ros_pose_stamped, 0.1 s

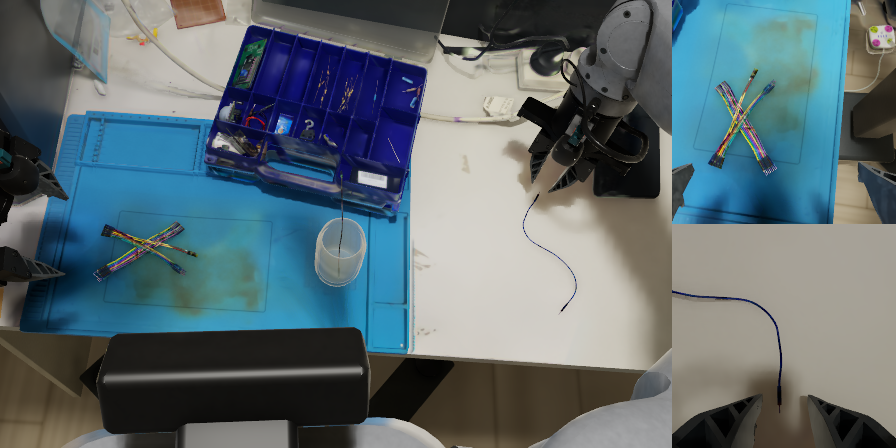R 408 -357 44, -21 15 -97, 60 80 0, 22. L 298 208 153, 3 -45 -89, -100 -5 0, 83. Camera 0 -16 846, 40 -8 -91, -5 -100 7
right_pose: {position: {x: 0.4082, y: -0.3570, z: 0.0437}, orientation: {x: -0.312, y: -0.941, z: -0.039, w: 0.125}}
right_gripper: {position: 0.0215}
left_pose: {position: {x: 0.2983, y: 0.2076, z: 0.1534}, orientation: {x: 0.706, y: -0.668, z: 0.170, w: 0.161}}
left_gripper: {position: 0.0826}

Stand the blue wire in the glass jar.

right_pose: {position: {x: 0.4050, y: -0.3557, z: 0.0310}, orientation: {x: -0.312, y: -0.941, z: -0.039, w: 0.125}}
right_gripper: {position: 0.0220}
left_pose: {position: {x: 0.2984, y: 0.2077, z: 0.1534}, orientation: {x: 0.706, y: -0.668, z: 0.171, w: 0.160}}
